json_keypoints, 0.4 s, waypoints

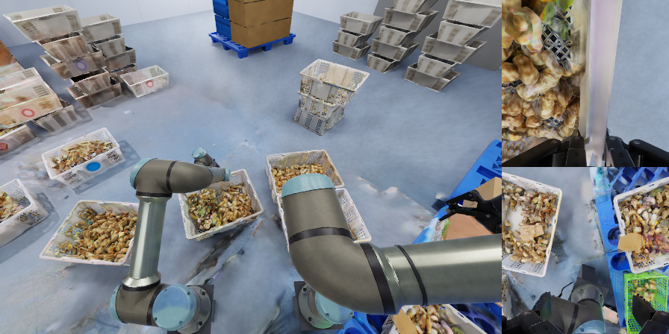R 111 -527 745, -6 19 -98, -94 -34 -1, 88. L 743 184 160, 12 -35 -93, 94 34 -1, 17. Camera -41 8 1238, 63 -1 -78, -3 -100 -1
{"right": {"points": [118.6, -550.1, 862.8, 161.8, -509.1, 745.5, 60.5, -545.5, 744.9]}, "left": {"points": [729.2, 225.7, 271.8, 760.7, 190.3, 160.0, 726.3, 177.7, 160.3]}}

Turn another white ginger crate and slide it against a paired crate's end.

{"right": {"points": [119.0, -550.4, 862.7, 161.6, -508.6, 745.6, 60.8, -545.8, 745.0]}, "left": {"points": [736.5, 213.3, 276.0, 761.1, 174.1, 164.8, 742.2, 167.4, 164.8]}}
